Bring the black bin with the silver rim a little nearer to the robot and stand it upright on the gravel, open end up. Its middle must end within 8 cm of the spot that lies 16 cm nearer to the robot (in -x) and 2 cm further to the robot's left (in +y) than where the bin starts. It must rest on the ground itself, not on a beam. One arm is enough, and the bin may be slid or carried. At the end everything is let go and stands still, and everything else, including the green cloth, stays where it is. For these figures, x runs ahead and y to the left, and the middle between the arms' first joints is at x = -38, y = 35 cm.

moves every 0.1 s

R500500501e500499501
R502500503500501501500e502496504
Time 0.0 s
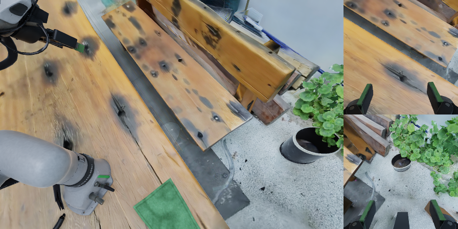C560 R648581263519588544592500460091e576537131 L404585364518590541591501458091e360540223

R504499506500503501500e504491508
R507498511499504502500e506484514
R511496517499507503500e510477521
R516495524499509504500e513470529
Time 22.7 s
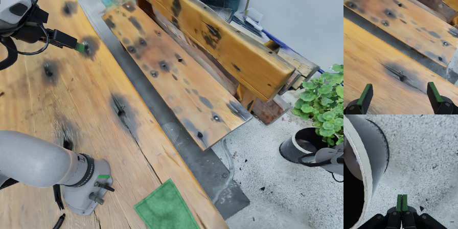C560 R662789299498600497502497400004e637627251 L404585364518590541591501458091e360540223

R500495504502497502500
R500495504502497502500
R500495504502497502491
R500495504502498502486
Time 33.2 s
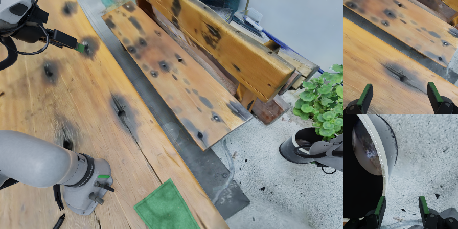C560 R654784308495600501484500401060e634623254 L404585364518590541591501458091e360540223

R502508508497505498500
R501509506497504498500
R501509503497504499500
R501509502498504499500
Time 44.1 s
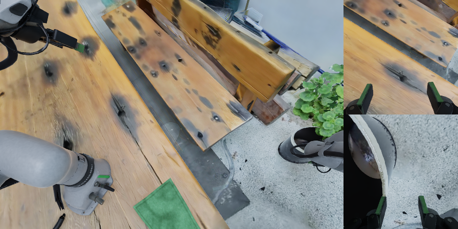C560 R652787309497600499482499402053e629627255 L404585364518590541591501458091e360540223

R498503487500495501476
R498505483499492501486
R500505482499490501474
R501505479499488501484
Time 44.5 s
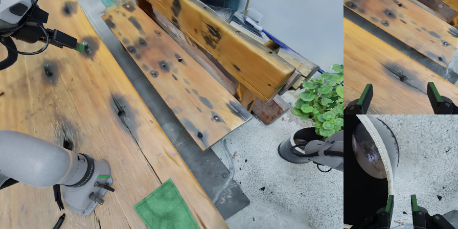C560 R653787310498600500485500401029e630627255 L404585364518590541591501458091e360540223

R503506478499487501474
R504506477499487502483
R505506475499488502485
R505506474499489502491
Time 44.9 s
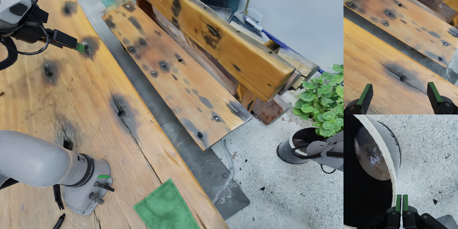C560 R655787308498600500494500400006e631627254 L404585364518590541591501458091e360540223

R504507474499491502500
R504503482500492502500
R503499490501492501500
R500497496502493501500
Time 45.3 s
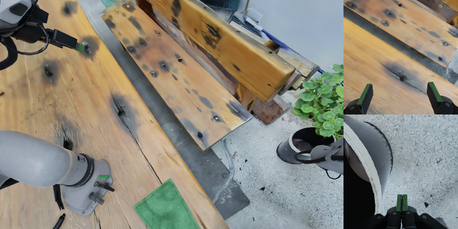C560 R657789302497600497498497400005e634627253 L404585364518590541591501458091e360540223

R498497498502494501495
R496497499502495501514
R496497500502495501500
R496497500502495501500
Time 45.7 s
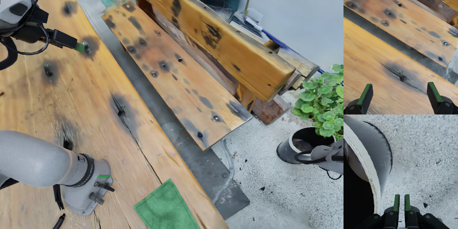C560 R658789302497600497500497400016e634627252 L404585364518590541591501458091e360540223

R496497500502495501492
R497497500502497501485
R497496500502498501488
R499496500
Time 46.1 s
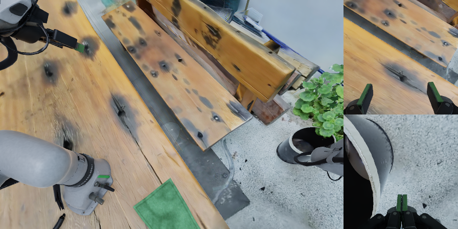C560 R657789302497600499503499400004e635627252 L404585364518590541591501458091e360540223

R499496500
R500496501
R500498501
hold
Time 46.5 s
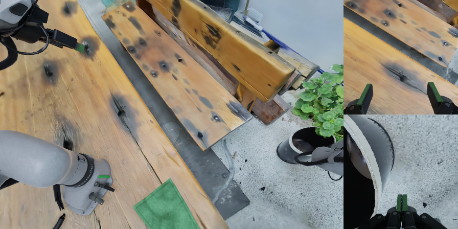C560 R657788302497600500504500400004e636626252 L404585364518590541591501458091e360540223

hold
hold
hold
hold
hold
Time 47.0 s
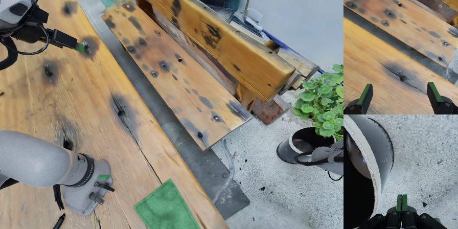C560 R657788302496600499504500400004e636626252 L404585364518590541591501458091e360540223

R499495501499506500514
R497489503498511499505
R491488507497517499521
R486488512497520498511
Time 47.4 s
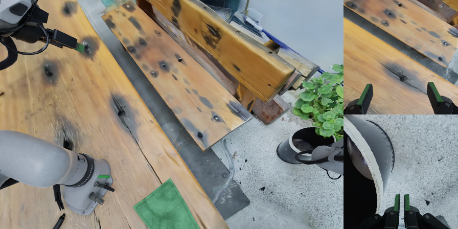C560 R656786303496600500495499400017e635624253 L404585364518590541591501458091e360540223

R482491513496520498538
R482495511495519497528
R486498508495517497523
R492499505496513497517
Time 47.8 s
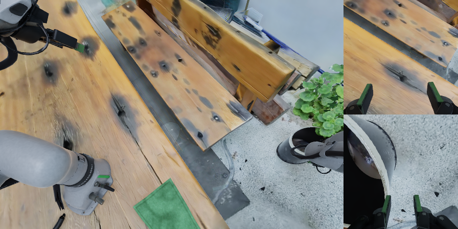C560 R650785307497600498480498402047e630623256 L404585364518590541591501458091e360540223

R496501505496512498515
R498502506496512498508
R499503507497513498508
R498504508497511498500
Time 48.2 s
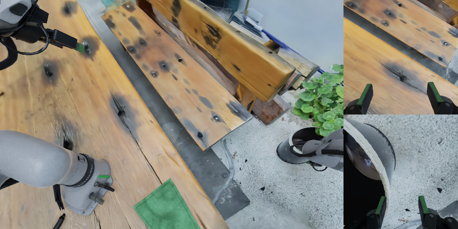C560 R649785308497600497472496404058e628623257 L404585364518590541591501458091e360540223

R498507506498509498500
R499510505498507498500
R500510504498506498500
R501510503498504498500
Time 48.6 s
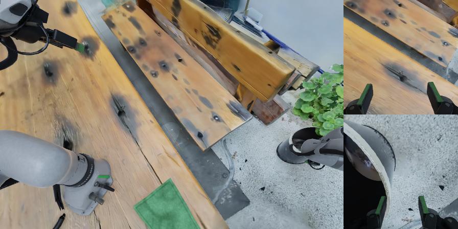C560 R648785309497600496466495406058e626624257 L404585364518590541591501458091e360540223

R501509503499503498500
R502508503499502498500
R502507503
R503507503e495509497
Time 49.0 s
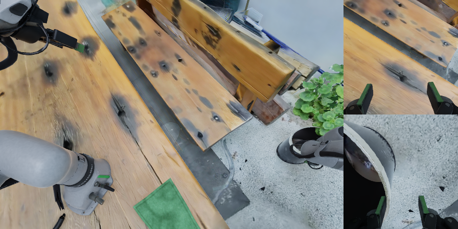C560 R648786309499600495465495406058e626625257 L404585364518590541591501458091e360540223

R502506503e495508498
R502504502
R502503502
R501501501
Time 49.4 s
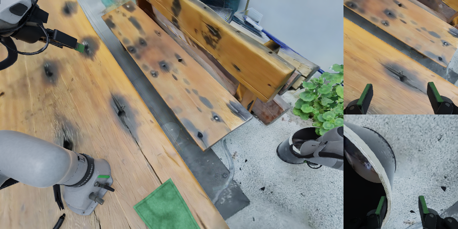C560 R648787310499600495464495407058e626627256 L404585364518590541591501458091e360540223

hold
hold
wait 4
R498500496
R497502493
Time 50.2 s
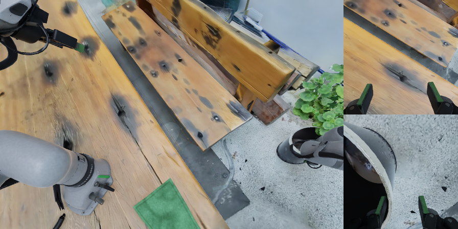C560 R648787310499600495464495407058e626627256 L404585364518590541591501458091e360540223

R496503490
R495504488
R495504488
R495504488
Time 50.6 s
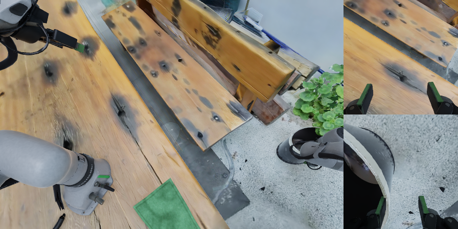C560 R648788308499600494464494407058e626627256 L404585364518590541591501458091e360540223

R494505486501500500494
R493505484501500500494
R493505483501500500493
R492505483
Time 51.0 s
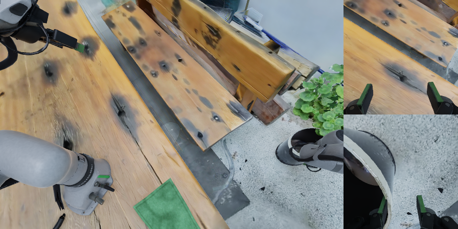C560 R647789305499600494464494407051e626627256 L404585364518590541591501458091e360540223

R492505483501500500460
R492504483501501500460
R493503486501501500460
R494502489501501500462
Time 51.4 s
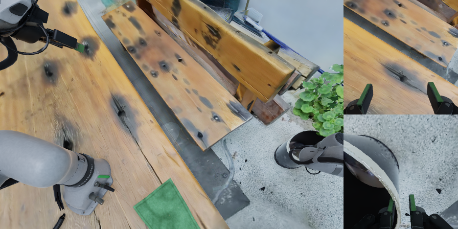C560 R646790303499600494464494407027e626627256 L404585364518590541591501458091e360540223

R495501491501500500473
R496500494501500500483
R496500495501500500490
R496500494501501500490
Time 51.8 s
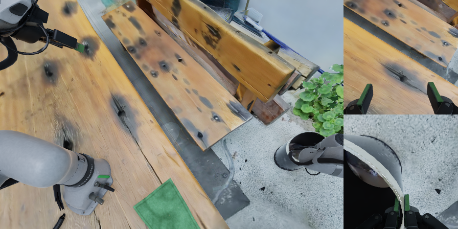C560 R646790302499600494465494407010e626627256 L404585364518590541591501458091e360540223

R496500495501501500490
R497500495
R497497495
R497494495501501500491
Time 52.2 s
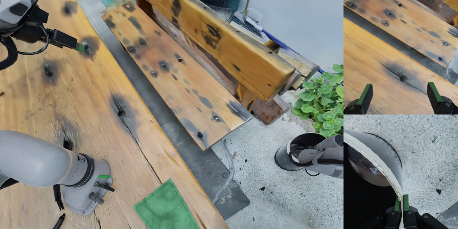C560 R645790302500600495465496407008e626627256 L404585364518590541591501458091e360540223

R497490496503501499492
R498486498505501499493
R499483500506501498495
R500480503507500498495
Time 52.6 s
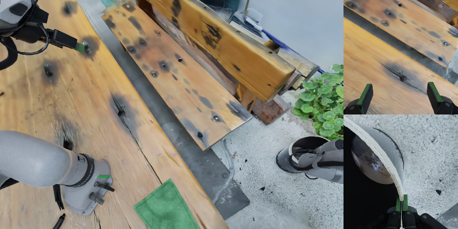C560 R644790299501600499464500407005e626626257 L404585364518590541591501458091e360540223

R501480507506500498495
R502481509504500499495
R502483511503500500495
R503484514503500500495
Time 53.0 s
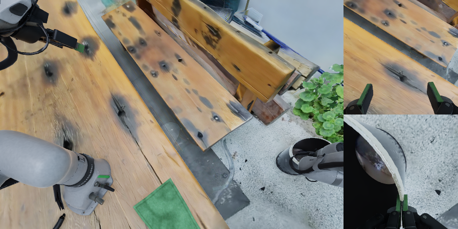C560 R644789297502600501464501407005e626624257 L404585364518590541591501458091e360540223

R503485515503500499495
R503486515504500499495
R503487514503500499495
R502490510
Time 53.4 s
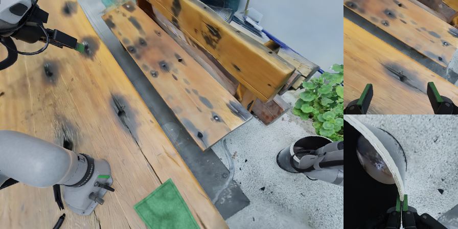C560 R645786300503600503464504407005e627622258 L404585364518590541591501458091e360540223

R501495505
hold
R499502499
R499503498
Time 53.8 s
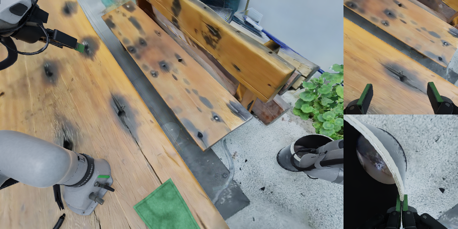C560 R645785301503600503464504407005e627620259 L404585364518590541591501458091e360540223

R500503500
R500502501
R501502502
R501502502
R501502502
R501502502
R501502502
R498501492
R494500483
R489500468
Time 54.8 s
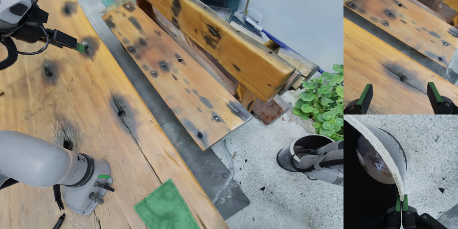C560 R644785299503600504464505407005e627621259 L404585364518590541591501458091e360540223

R485499457
R485498458
R486498461
R488498467
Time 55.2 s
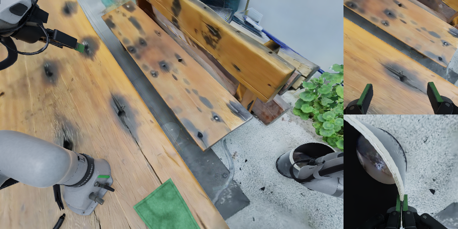C560 R640787288503600504464505407005e627621259 L404585364518590541591501458091e360540223

R489498473
R491498477
R492499481
R493499485
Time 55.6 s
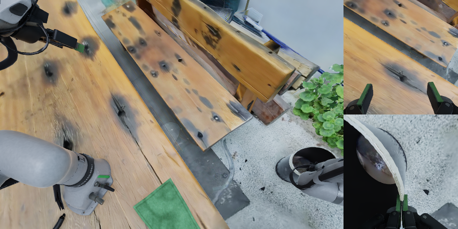C560 R638787282503600504464505407005e627621259 L404585364518590541591501458091e360540223

R494501488
R494503490
R495506491
R495507492
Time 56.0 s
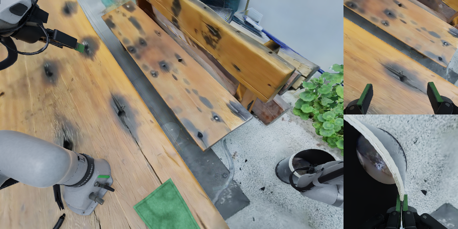C560 R637788280503600503464504407005e627621258 L404585364518590541591501458091e360540223

R495507493
R496506496
R497504499
R498503501
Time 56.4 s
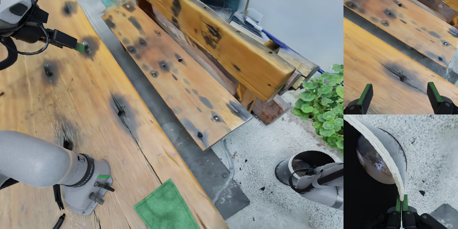C560 R637789278503600503464504407005e626622258 L404585364518590541591501458091e360540223

R498502501
R498502501
R497502500
R497502499
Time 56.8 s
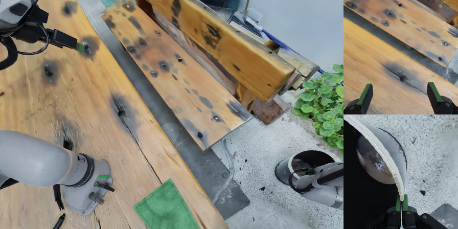C560 R636789279503600503464504407005e626623258 L404585364518590541591501458091e360540223

R498501499
hold
hold
hold
hold
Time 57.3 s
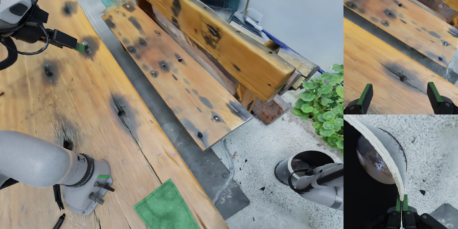C560 R636790278503600503464504407005e626623258 L404585364518590541591501458091e360540223

R501499500500500501540
R500499500500500501540
R500499500500500501540
R499500496498500501540
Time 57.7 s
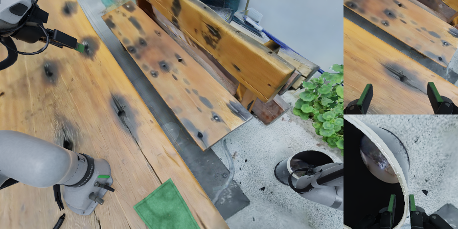C560 R637789280504600505464506407027e626623258 L404585364518590541591501458091e360540223

R498493494498500501537
R498486494498500501526
R498463494498500501517
R498442494498500501506
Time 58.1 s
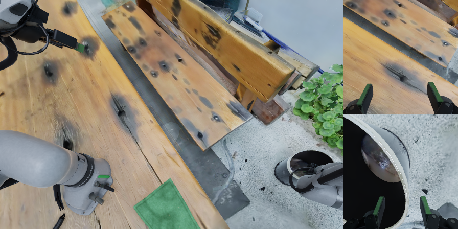C560 R637787280504600505464506407064e626621259 L404585364518590541591501458091e360540223

R498430493
R497424491497500502500
R496436489497500502500
R495449487497500502500
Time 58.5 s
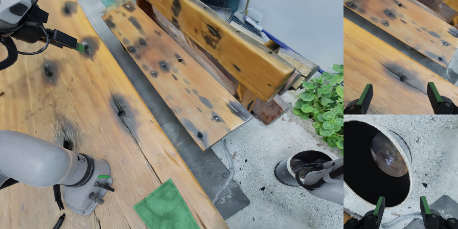C560 R638769282504600506464507407063e628603263 L404585364518590541591501458091e360540223

R495468486497500502500
R495482487
R495491489
R496496492
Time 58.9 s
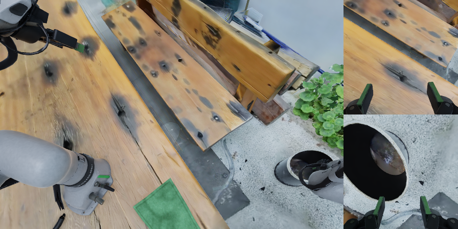C560 R637763280504600504464505407063e628597263 L404585364518590541591501458091e360540223

R497497494
R498497497
R499497499
R500498500
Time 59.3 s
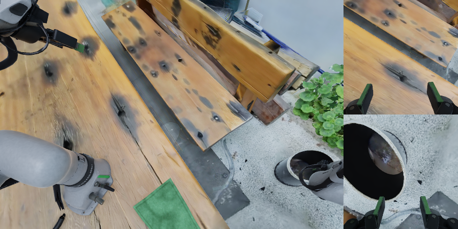C560 R636762279503600503464504407063e629596263 L404585364518590541591501458091e360540223

hold
hold
hold
hold
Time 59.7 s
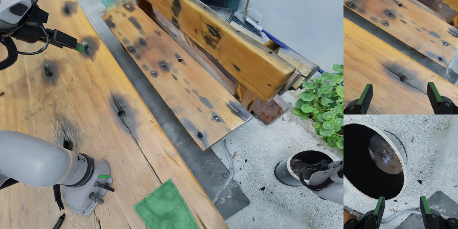C560 R636762279503600504464504407063e629595263 L404585364518590541591501458091e360540223

hold
hold
hold
hold
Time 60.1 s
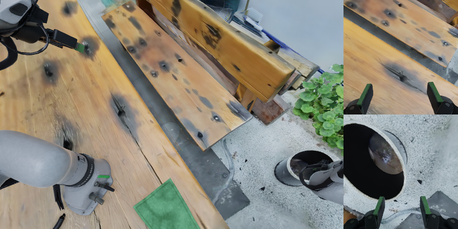C560 R636762279503600504464504407063e629595263 L404585364518590541591501458091e360540223

hold
hold
hold
hold
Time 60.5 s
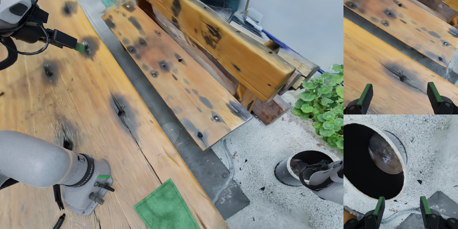C560 R636762279502600504464504407063e629595263 L404585364518590541591501458091e360540223

done
